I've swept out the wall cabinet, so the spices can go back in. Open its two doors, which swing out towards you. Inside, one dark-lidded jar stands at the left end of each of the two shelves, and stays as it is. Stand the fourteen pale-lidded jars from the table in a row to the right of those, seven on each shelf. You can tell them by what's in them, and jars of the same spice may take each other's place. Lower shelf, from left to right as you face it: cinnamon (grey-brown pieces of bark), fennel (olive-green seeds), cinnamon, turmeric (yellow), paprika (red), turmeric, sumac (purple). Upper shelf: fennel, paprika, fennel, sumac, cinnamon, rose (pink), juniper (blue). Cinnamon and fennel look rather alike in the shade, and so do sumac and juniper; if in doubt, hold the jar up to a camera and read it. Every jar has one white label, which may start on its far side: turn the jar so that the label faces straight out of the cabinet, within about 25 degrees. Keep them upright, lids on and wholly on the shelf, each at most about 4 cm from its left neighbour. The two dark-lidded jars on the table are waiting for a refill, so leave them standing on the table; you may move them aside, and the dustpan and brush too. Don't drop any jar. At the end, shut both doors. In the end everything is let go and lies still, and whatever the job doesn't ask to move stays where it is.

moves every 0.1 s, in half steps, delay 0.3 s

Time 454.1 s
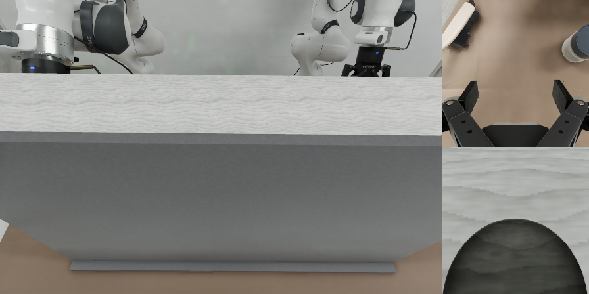C552 R421599319500560420400500501077e412586485 L622653420499588453400500501088e630606570

R502504502
R502504502500500500514 L512490520502504500460
R502504502500500500510 L524480540504506500460
R502504502500500500510 L548460570504514500460
R502502502500500500508 L567440596502520500474
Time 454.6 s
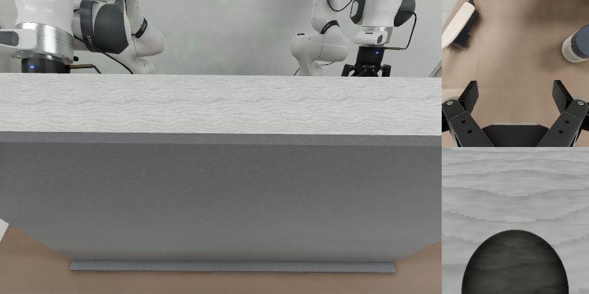C552 R421599319500560420400500501077e412586485 L622653420499588453400500500087e630606570

R502506500 L587428611500528502489
R502510500 L597424621498532504500
R502504508 L611428613496538504500
R502496516 L619434603494542502500
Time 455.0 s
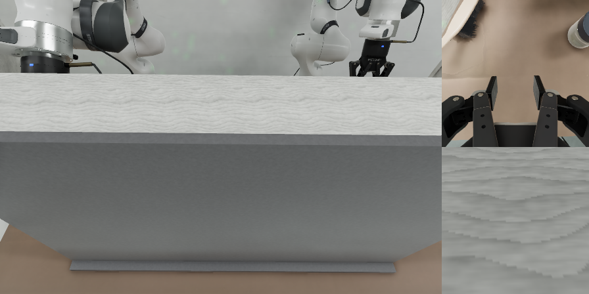C552 R421598319500560420400500501087e412586485 L629650428499591458400501505046e630611574

R500484526 L635444583492546502500
R500476536 L648450567492548500500
R500474542 L658460545490550500500
R500474548 L664466527488554502500
